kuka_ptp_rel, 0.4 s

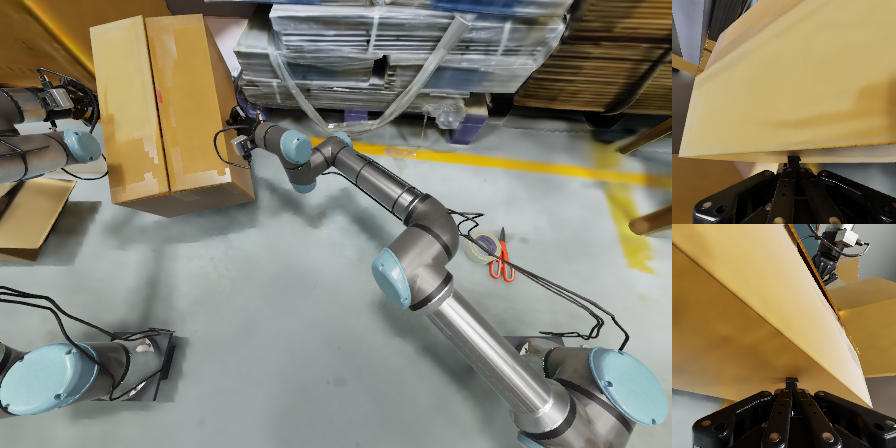R joints 132 -8 17 -173 -80 98, 678 329 285, 58 77 -27, 31 10 95, 0. L joints 100 -66 105 -181 -112 -93, 718 700 329, 78 -25 -57, -61 -15 -77, 0. Camera 74 -8 854, 41 1 -91, 1 -100 -1

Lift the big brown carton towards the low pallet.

R: PTP_REL {A1 -0.03, A2 0.72, A3 -0.56, A4 -0.64, A5 -0.04, A6 -0.29}
R: GRIP(0.4)
L: PTP_REL {A1 0.16, A2 0.49, A3 0.35, A4 -1.55, A5 -0.37, A6 0.46}
